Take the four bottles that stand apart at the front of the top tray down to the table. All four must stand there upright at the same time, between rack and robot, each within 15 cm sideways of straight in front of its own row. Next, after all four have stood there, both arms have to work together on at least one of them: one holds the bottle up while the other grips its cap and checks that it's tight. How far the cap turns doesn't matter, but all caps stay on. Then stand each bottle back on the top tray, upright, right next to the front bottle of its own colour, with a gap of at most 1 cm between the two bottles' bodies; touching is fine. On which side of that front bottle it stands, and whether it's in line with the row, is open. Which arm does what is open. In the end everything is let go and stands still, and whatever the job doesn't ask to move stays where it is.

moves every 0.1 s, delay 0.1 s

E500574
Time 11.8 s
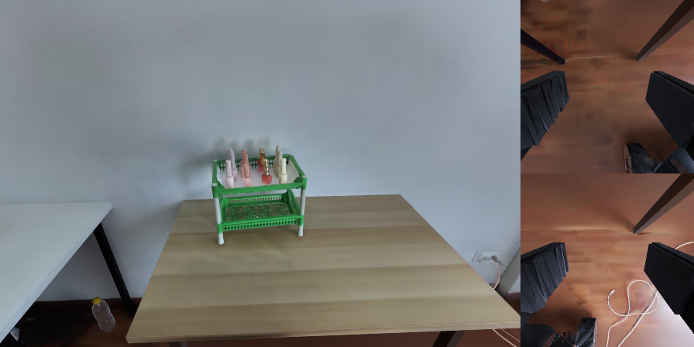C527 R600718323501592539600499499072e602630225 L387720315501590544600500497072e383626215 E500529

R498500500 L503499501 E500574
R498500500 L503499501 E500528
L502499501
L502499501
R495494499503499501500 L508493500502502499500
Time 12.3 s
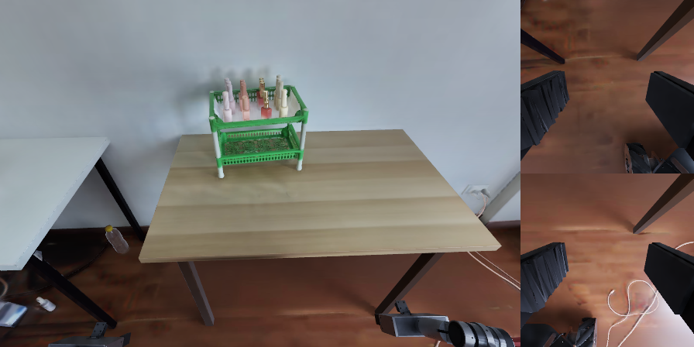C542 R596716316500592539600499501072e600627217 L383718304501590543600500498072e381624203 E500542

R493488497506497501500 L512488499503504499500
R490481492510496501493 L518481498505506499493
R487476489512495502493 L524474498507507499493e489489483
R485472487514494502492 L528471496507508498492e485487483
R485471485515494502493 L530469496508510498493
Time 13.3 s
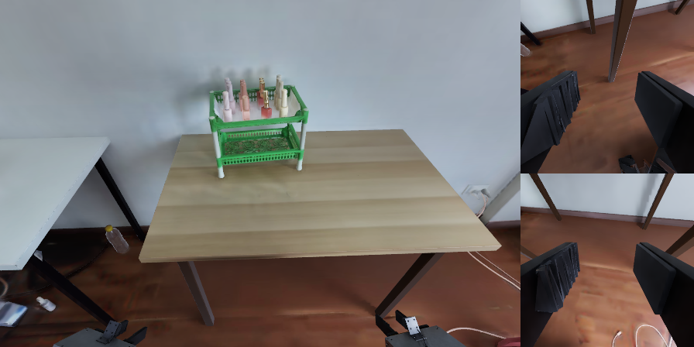C542 R581688309483563576598502520050e615612189 L409690302521576562596498470051e374614189 E500542

R480466490515492503494 L530462497510508497494
R478462492513492504500 L532460498510507495500
R477459494512493504500 L531460498510505495500e497490490
R477459496511493505500 L531458499511504495500e499491491
R476459497511492505500 L532458498510505494500
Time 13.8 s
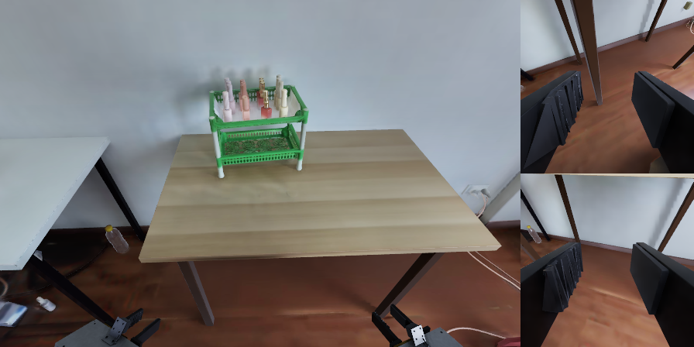C542 R570667305468539587594501534045e629605186 L426668302534561572591499458045e373609183 E500542

R476458498512492505500 L530458499510505494500
R476458499512493505500 L530458500511505494500
R475458502512493505500 L531457502511505494500
R475457504512492505500 L531456504511505494500
R478461512508496503500 L529460511510502494500
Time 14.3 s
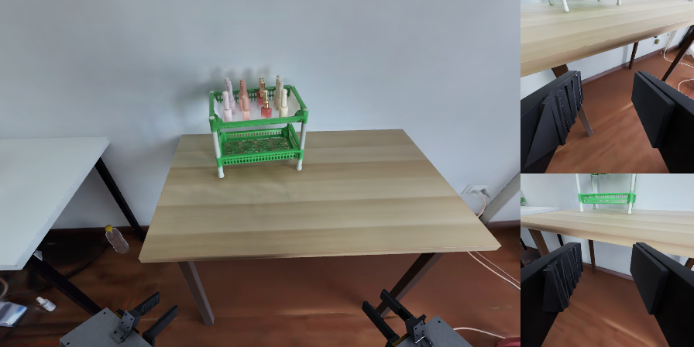C542 R557644305453515587588501547045e635604191 L443645303547540578586499448045e377607180 E500542

R481465519505500502500 L528465519508498495500e523515510
R482466526504503502500 L528466527508496495500e529520518
R484468531503505501500 L528466533509496496500
R484468533503505502500 L528467535509496495500
R484468534503505502500 L528466535509496495500
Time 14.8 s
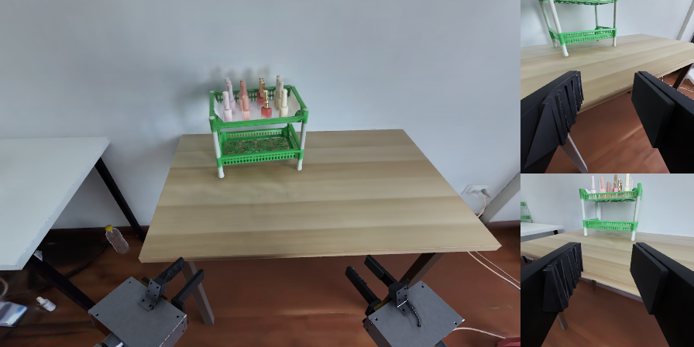C542 R547628315454507589589500546045e627611194 L457628314547524585587500451045e389614186 E500542

R484468534503505502500 L527467534508495495500
R484466535503504502500 L529466535509496496500
R484467534502504502500 L529467535509496496500e516520550
R484467534503505502500 L528466534509495496500e516516551
R489477523502503501500 L519476523506497498500
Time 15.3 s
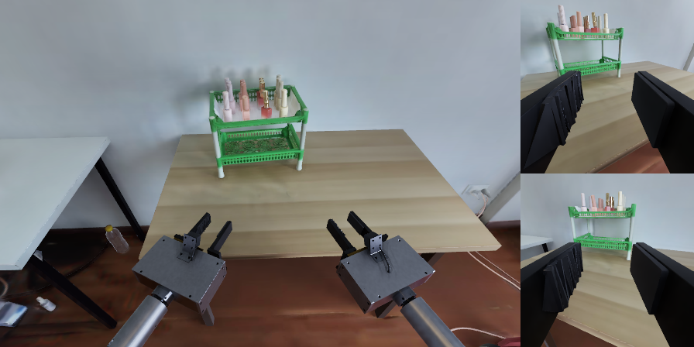C542 R538610336462502593593500538045e601623202 L473610335540506592592499460045e403625207 E500542

R494486512501502501500 L511487512503500498500
R498494505 L504494505e496503513
R499498501 Le493503509
hold
hold
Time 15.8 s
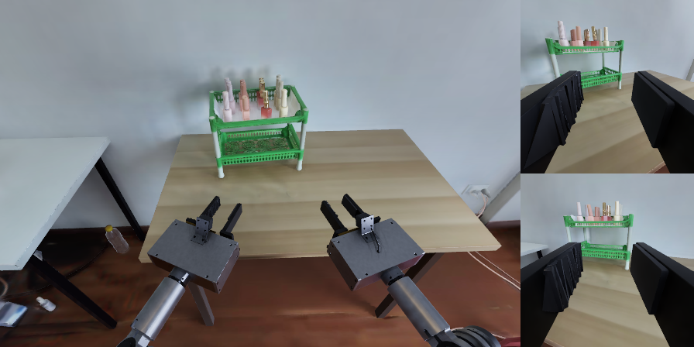C542 R535604340465500594594501535045e590625207 L477605340538501592592499462045e405628217 E500542

hold
B505498503
B509495505
B513493507
B516491508
B517491508
B517491508
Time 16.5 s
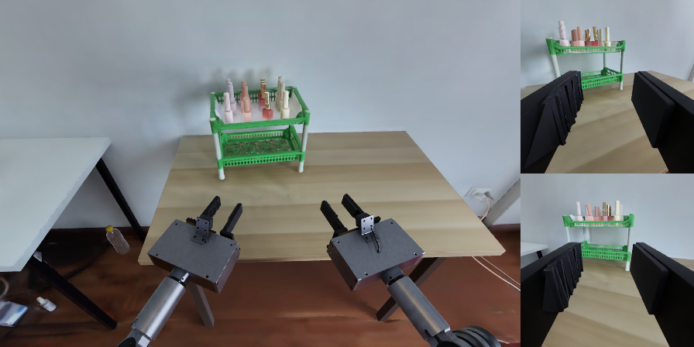C542 R538603345466500594594501534045e592624210 L480604344539501592592499461045e407626222 E500542

B517491508
B516491508
B516491508
B516491508
B516491508
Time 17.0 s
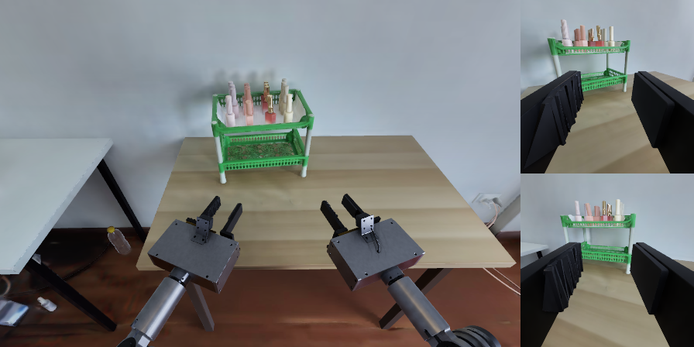C542 R540603343465500594594501535045e595624209 L482604342538501592592499462045e410626220 E500542

B517491508
B517491508
B517491508
B517491509
B516491508
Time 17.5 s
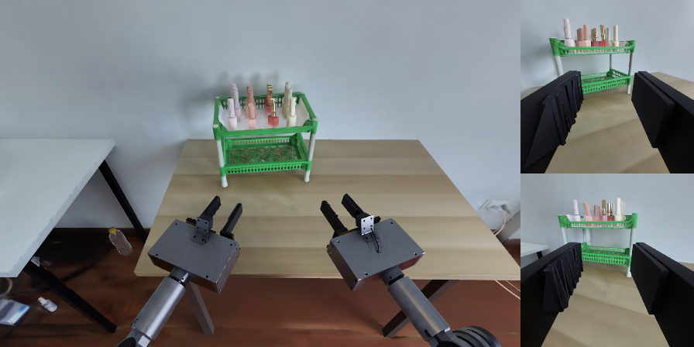C543 R541604340465500594594501535045e595624206 L483604339539501592592499461045e410627218 E500542

B516491508
B516491508
B516491508
B517491508
B517491508
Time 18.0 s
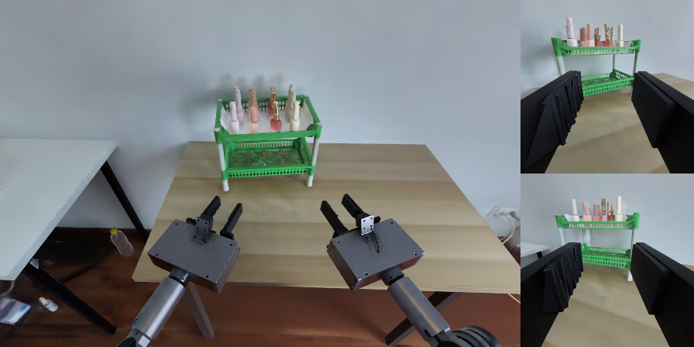C542 R542604339465500594594501535045e597625206 L483605338538501592592499462045e412627216 E500542

B517491508
B516490508
B516490508
B516491509
B516491508
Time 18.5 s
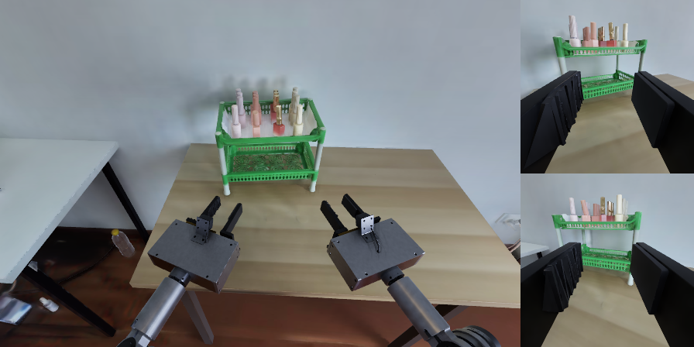C542 R541605344465500594594501535045e595626210 L482606343538501592592499462045e410628221 E500542

B517491508
B517491508
B517491508
B517491508
B516491508
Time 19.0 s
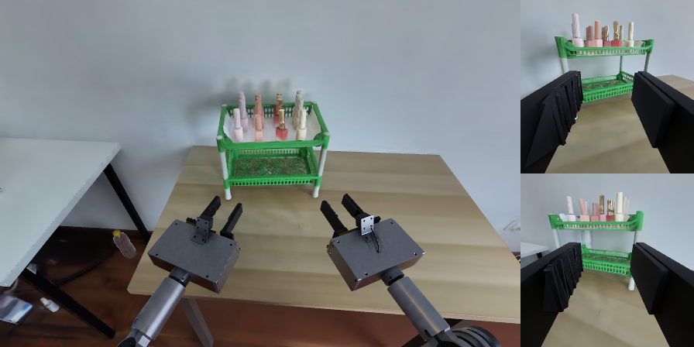C542 R539606342466500594594500534045e593627208 L480607342539501592592499461045e408629220 E500542

B516491508
B516491508
B516491508
B516491508
B516491508
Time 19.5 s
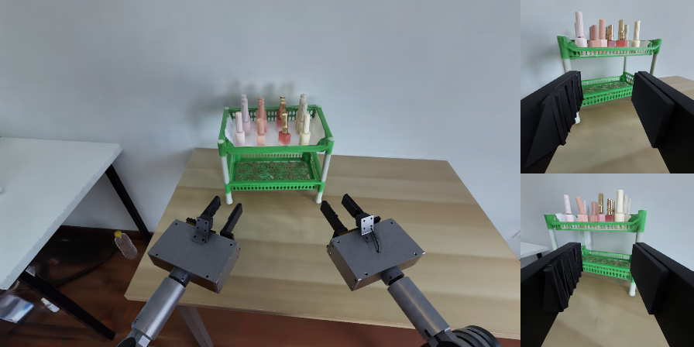C542 R543607345463500593593500537045e601627212 L485608342536501593593499464045e415630219 E500542

B517491508
B517490508
B517490508
B517490508
B516491508
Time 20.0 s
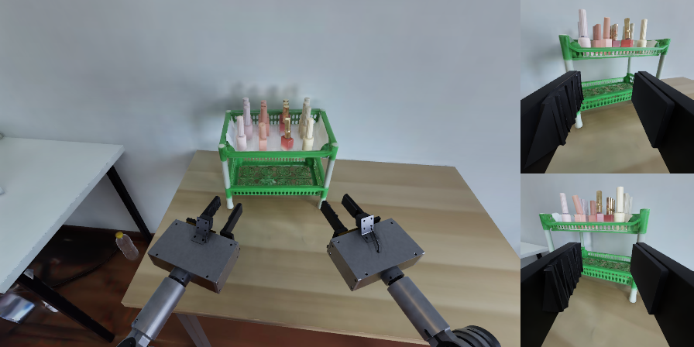C541 R538602345465500594594500535045e593623211 L479603344538501592592499462045e408625222 E500542

B516491508
B516491508
B516491508
B516491508
B516491508
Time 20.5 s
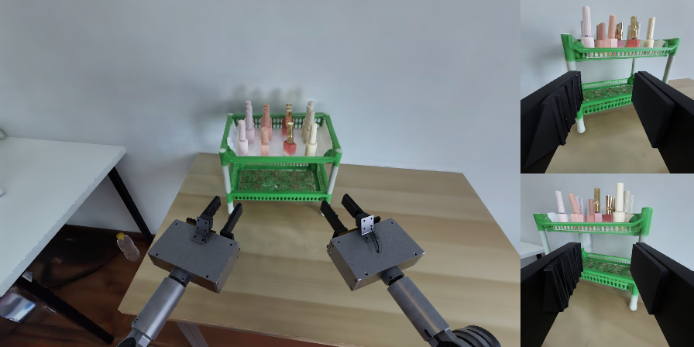C542 R538609341467500594594500533045e590629207 L479609342540501592592499460045e405632221 E500542

B516491508
B517491509
B512493506
B508495504
hold
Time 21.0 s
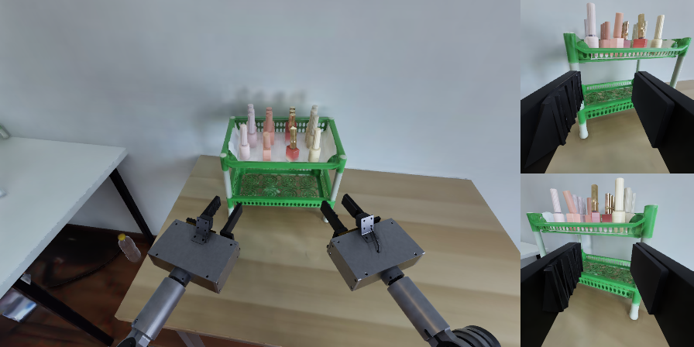C543 R542605342465500594594500535045e597625208 L483606341538501592592499462045e411628218 E500542

hold
hold
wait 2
R499495506 L505495506500499501500
R499489511 L509490511
R498481518501500499500 L515483517500498500500e509503536
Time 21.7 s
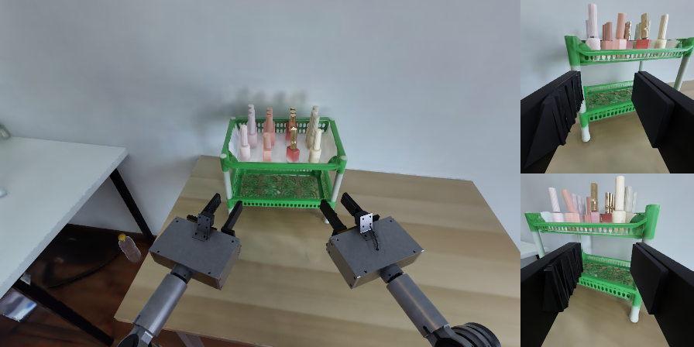C543 R541605342465501594594500535045e596626209 L483605342537501593593501463045e412628219 E500542

R497476523 L520479522500497500500e513501547
R496468530500500499500 L525470529500498501500
R496463534 L527467535500497501500
R497460536500500500500e480501560 L528463536500499500500e527485560
R497459538499500500500e485497567 L524466537e518481564
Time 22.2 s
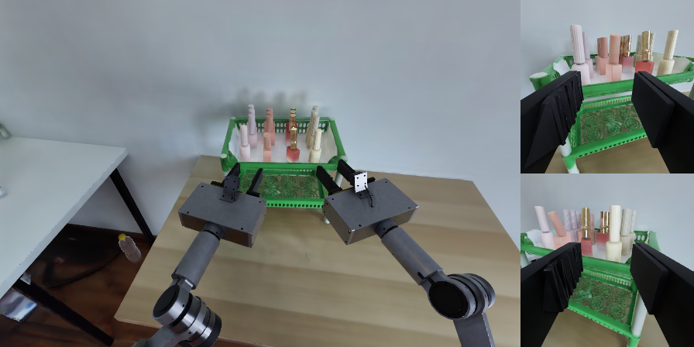C543 R539592356464502593593498536045e584628227 L494594355532503595595501468045e424626241 E500542

R498472523 L514477522500500500500
R499487507 L504488507
L501498501e493498512
Re506502503 Le491499511
Re506502503
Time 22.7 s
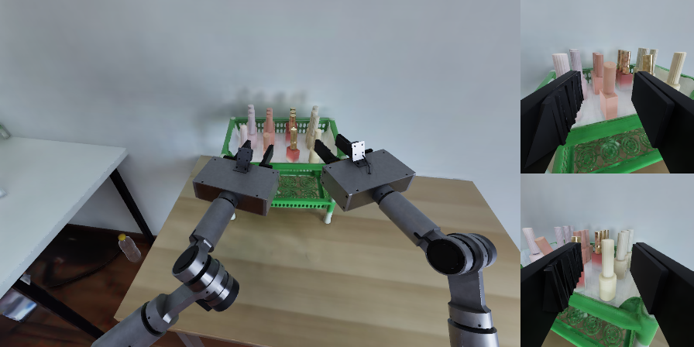C543 R538581366464503593593499536045e579627244 L500585365532504595595501468045e428621259 E500542

hold
hold
hold
hold
R498500505 L503500505
R496501511 L505500511
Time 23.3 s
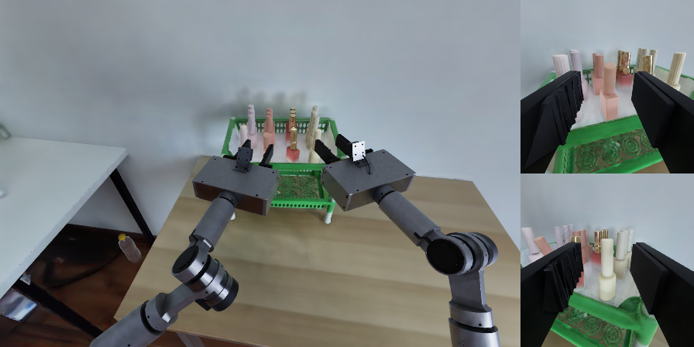C543 R538581366464504593593499536045e580627245 L500584366532504595595501468045e427621261 E500542

R495501513 L504499513e491493524
R495500513e506499517 L504499512e488491528
R495499513e508499517 L505497512
R496499513 L505498513500501500500
R495500513 L505499513e493491520
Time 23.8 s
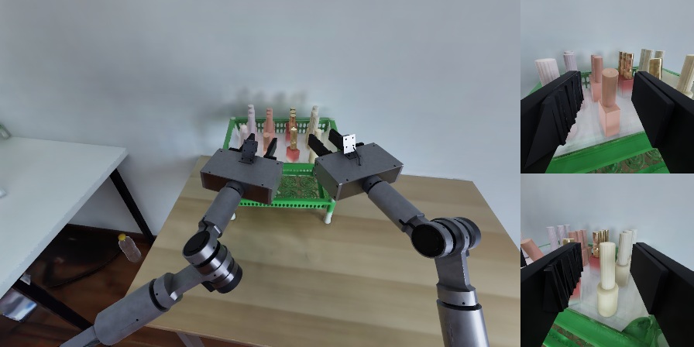C543 R536582373464504593593499536045e581626252 L503584372532504595595501468045e425617270 E500542

R496500511 L504499511e491490521
R497499509 L502498510
R497499508 L502499508
R498500505 L501500505
R499500502e506500506 L501500502e493494511
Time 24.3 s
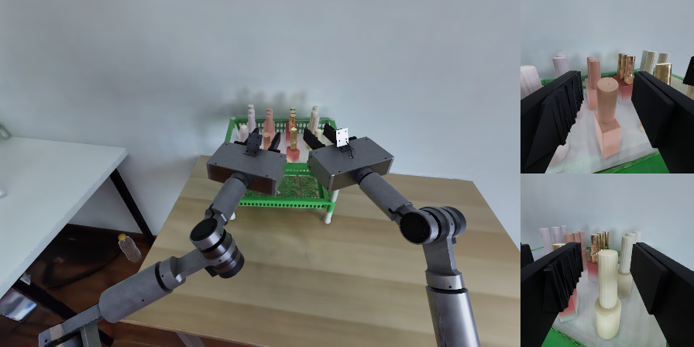C543 R534582378464504593593499536045e580625256 L505584377533504594594501467045e424614277 E500542

R500500501500500500469e506500505 L500500501500500500469e492495510
R500500501500500499469 L500499501501500500469
R500500500500500500491 L500500500500500500491
hold
hold
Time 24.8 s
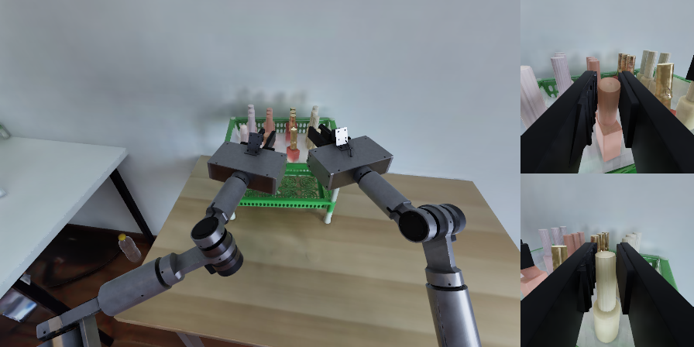C543 R533582379464504593593499536017e581625257 L505584378533504594594501467018e422612280 E500542

hold
R500492500500500500506 L500492500500500500506
R500483500 L500483500
R501475496 L498476496
R502471493 L497471493e500490512
R501482496 L499483495e498492510
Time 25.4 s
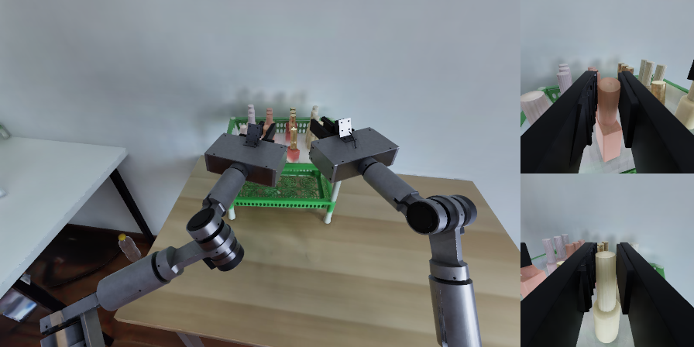C543 R534575378464504593593499536017e579624260 L505577377533505594595500467018e423611281 E500542

R500495499 L501494498
hold
hold
hold
hold
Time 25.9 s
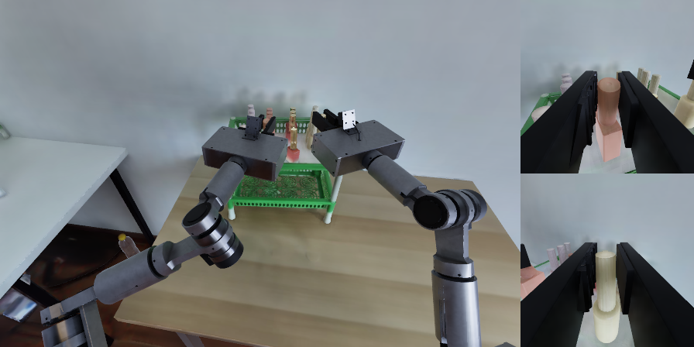C543 R534571377465503593593499536017e578623262 L505574376533504594594500467018e423609283 E500542

R501499494500499500500 L499500494501501500500
R501500488501498500500 L499500488
R500500487 L499501487501501499500
R500501487501499501500 L499501487502502499500e490503500
R500500486501498502500e511506491 L499502487e489502501
R500501486 L499501487501502500500
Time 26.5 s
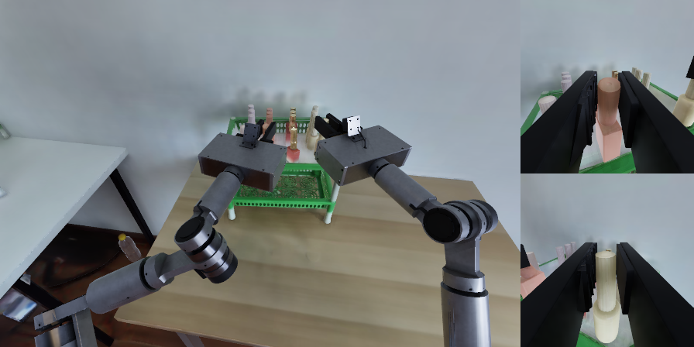C543 R535571371462502593593499538017e580625258 L504574370535502594594500465018e420611282 E500542

R500501486501498500500 L499500486
R500500488 L499501488501501500500
R501503489501499501500 L500503488502502500500
R500504487502498502500 L499505488502502499500
R500507487501498501500 L498506488502502499500
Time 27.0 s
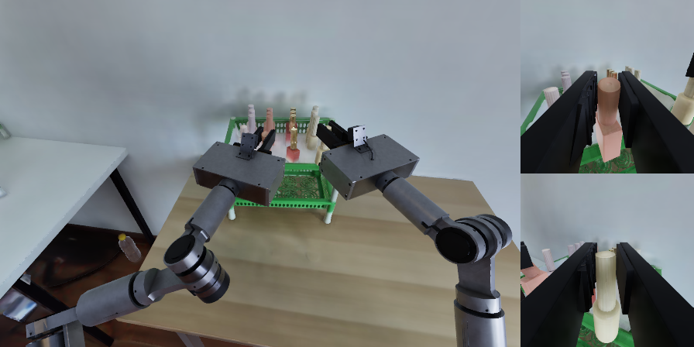C543 R535571365460499592592500540017e584627254 L504574364538500593593501462018e417613280 E500542

R501507487501498501500 L499506487
R500504490 L500505491501501500500e492502499
R500508493 L500507493e492502500
R501510493 L499510493
R501513492 L499512493
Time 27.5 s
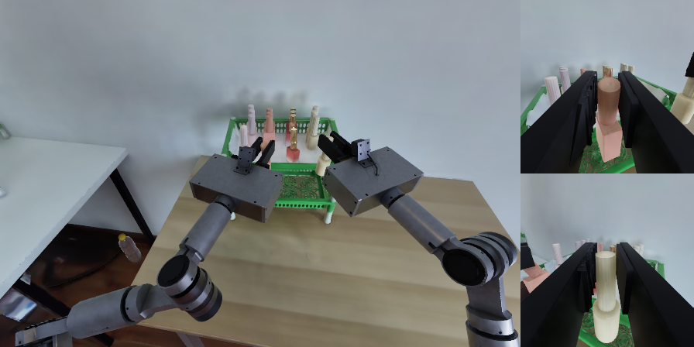C543 R535575358457497590590500543017e590629246 L504578358540497592592501460018e413616277 E500542

R500512493499499500500 L500511493499501500500
R500512496 L500512496
R501513498 L499514498
R500514498e501501488 L499514499
R500514499e500500488 L499514499499500501500
